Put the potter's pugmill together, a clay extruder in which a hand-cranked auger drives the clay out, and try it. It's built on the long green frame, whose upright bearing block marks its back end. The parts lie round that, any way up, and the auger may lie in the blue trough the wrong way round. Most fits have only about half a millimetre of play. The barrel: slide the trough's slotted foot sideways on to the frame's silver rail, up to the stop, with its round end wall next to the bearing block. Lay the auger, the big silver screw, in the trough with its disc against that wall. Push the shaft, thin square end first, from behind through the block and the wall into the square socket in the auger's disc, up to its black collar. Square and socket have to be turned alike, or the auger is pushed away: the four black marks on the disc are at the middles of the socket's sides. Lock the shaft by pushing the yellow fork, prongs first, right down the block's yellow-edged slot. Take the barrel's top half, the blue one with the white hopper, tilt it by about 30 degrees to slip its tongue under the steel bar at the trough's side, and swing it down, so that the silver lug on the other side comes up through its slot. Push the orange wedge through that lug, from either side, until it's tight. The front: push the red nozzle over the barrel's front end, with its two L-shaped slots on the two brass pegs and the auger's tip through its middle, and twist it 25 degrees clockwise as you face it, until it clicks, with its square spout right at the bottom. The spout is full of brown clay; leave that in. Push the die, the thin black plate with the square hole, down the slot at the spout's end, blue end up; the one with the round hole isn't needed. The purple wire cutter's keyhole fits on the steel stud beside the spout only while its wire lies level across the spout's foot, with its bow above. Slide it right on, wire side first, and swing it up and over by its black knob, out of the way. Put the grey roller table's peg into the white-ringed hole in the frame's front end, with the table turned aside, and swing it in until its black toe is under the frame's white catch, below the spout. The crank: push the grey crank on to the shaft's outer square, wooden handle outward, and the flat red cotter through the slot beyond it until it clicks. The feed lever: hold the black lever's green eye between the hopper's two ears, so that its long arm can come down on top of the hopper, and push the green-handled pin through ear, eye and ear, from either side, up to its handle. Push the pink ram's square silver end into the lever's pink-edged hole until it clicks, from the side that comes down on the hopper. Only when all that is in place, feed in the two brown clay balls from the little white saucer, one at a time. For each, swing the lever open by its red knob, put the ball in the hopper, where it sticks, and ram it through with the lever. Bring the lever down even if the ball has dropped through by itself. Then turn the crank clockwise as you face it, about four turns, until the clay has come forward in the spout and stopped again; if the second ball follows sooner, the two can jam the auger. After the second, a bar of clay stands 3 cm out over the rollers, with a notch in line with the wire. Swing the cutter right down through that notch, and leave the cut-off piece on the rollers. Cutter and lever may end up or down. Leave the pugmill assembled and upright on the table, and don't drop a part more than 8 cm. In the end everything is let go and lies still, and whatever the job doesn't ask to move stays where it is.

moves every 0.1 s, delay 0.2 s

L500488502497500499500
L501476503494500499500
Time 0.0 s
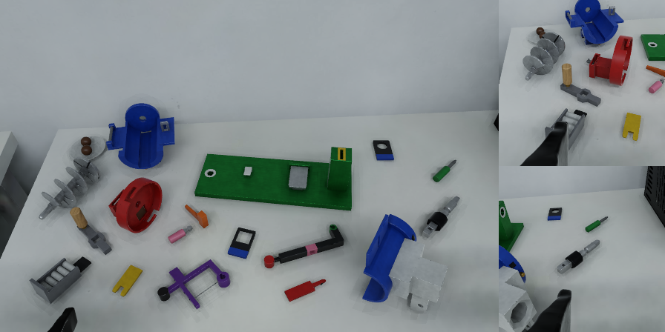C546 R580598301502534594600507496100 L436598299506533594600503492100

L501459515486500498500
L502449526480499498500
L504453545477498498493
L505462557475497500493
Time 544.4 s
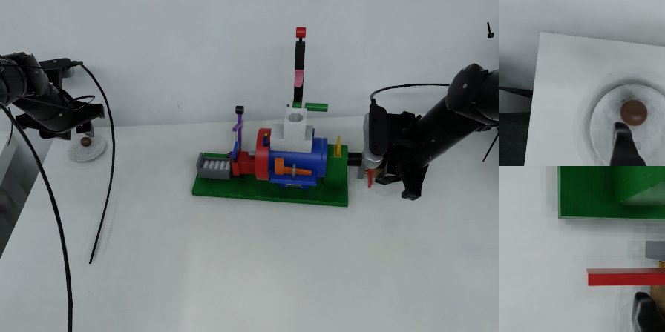C546 R546630370470591529515474596015 L413626398493587549599501513035

L497509507
L497508506
L498507505
L498506505
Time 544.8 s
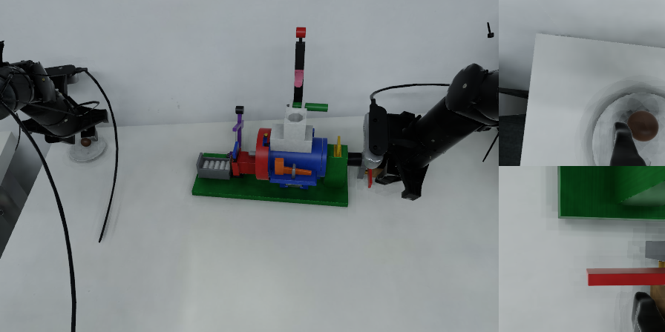C546 R546630370470591529515474596015 L413630400493587549599501513035

L498506505
L498506505
L498504503
L499501502
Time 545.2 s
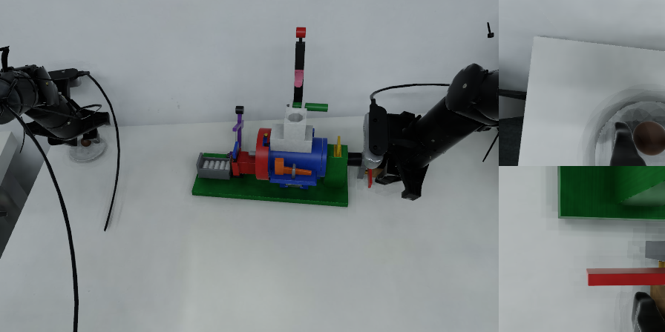C546 R546630370470591529515474596015 L412633401493587549599501513035

hold
L499498501
hold
hold
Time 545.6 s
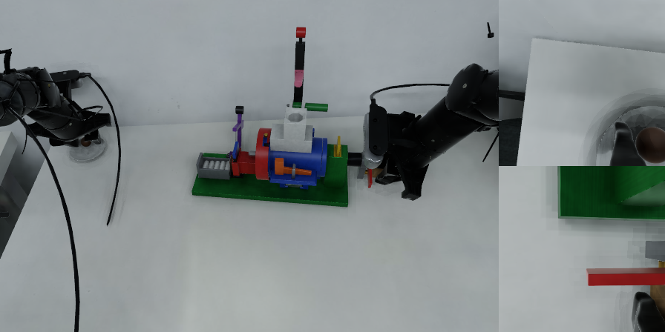C546 R546630370470591529515474596015 L412634402493587549599501513035

L499499500501500500464
L499499500500500500464
L499500499500500500479
L500500499500500500482
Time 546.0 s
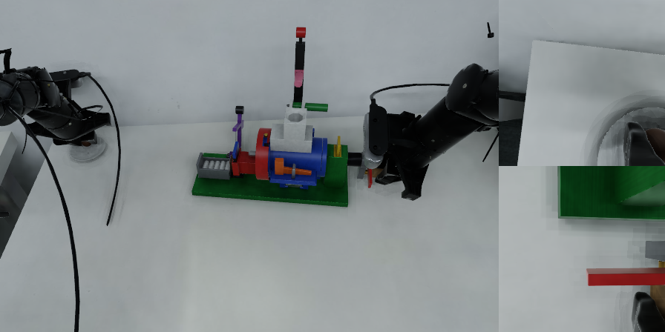C546 R546630370470591529515474596015 L412633402493586550599501513020

L500500499500500500482
L500500499500500500482
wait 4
L500495499
L500491499
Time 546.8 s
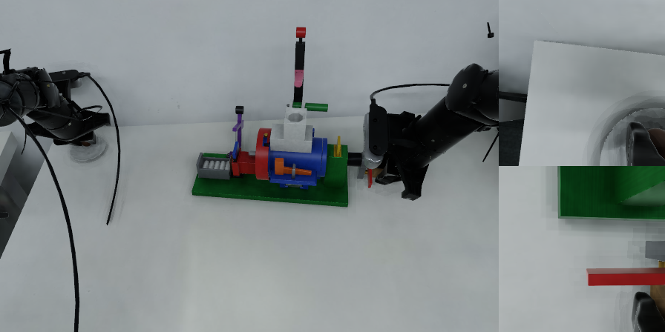C546 R546630370470591529515474596015 L412633402493586550599501513019

L500484500
L500478500
L518473492498507500490
L536470485497514501490
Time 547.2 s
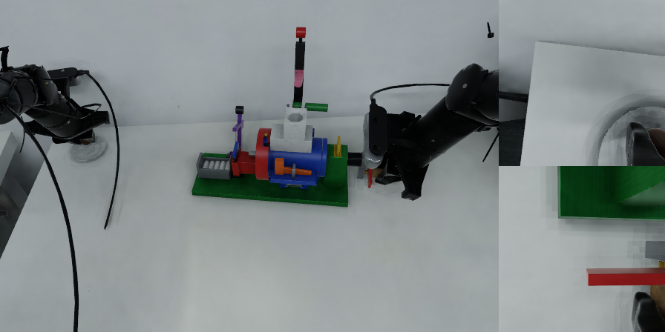C546 R546630370470591529515474596015 L412632402493587550599500513019

L553466479499517502490
L567467477502518502490
L571466476507516501490
L569464477512513501490
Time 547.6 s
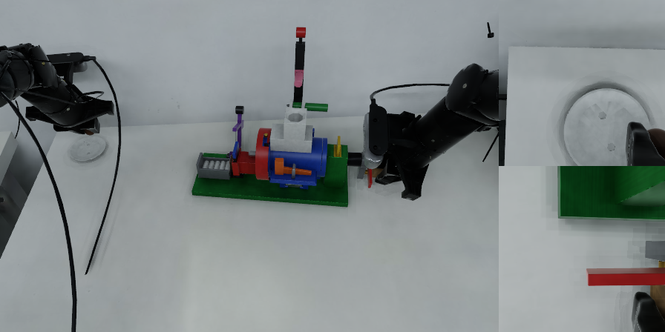C546 R546630370470591529515474596015 L421622397498587549600502501019

L563460477518509502490
L559458477522506502490
L559460478524508500490
L561462480524511498490
